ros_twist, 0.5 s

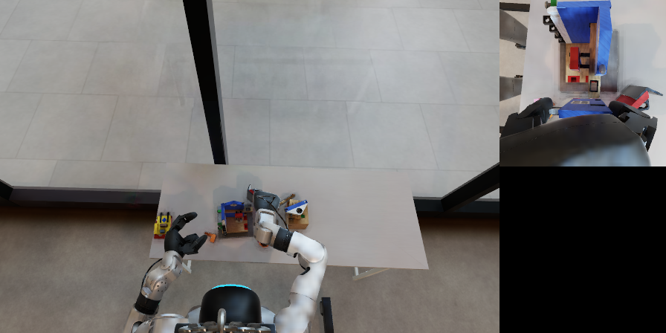R 358 -63 127, -7 30 -95, 100 8 -5, 68, tips -23 45 131, -27 123 125, -51 43 53. L 283 114 220, 54 -78 32, 83 44 -33, 78, tips 22 32 128, 22 118 127, 47 33 51. Camera 31 -30 1110, 45 -1 -89, 0 -100 2

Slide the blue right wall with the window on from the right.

right_twist: {linear: {x: 0.001, y: -0.001, z: 0.001}, angular: {x: 0.01, y: 0.00, z: 0.00}}
right_gripper: {position: 0.024}
right_thumb: {thumb_x: 0.000, thumb_y: 0.000, thumb_z: 0.000}
right_index: {index_x: 0.000, index_y: 0.000, index_z: 0.000}
right_middle: {middle_x: 0.000, middle_y: 0.000, middle_z: 0.000}
left_twist: {linear: {x: 0.000, y: 0.000, z: 0.000}, angular: {x: 0.00, y: 0.00, z: 0.00}}
left_gripper: {position: 0.084}
left_thumb: {thumb_x: 0.000, thumb_y: 0.000, thumb_z: 0.000}
left_index: {index_x: 0.000, index_y: 0.000, index_z: 0.000}
left_middle: {middle_x: 0.000, middle_y: 0.000, middle_z: 0.000}
